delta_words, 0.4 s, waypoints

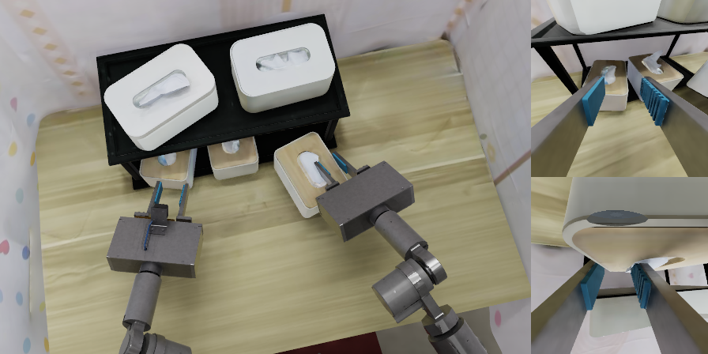R 122 930 301, -41 57 71, -87 -2 -49, 31. L -174 919 244, 8 41 91, 100 0 -9, 41. Camera 1063, 0 96 28, 100 0 0

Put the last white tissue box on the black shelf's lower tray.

R left 28 down 13 away 65 tipaway 1 cw 15 tipright 1 close 31 L right 0 close 1
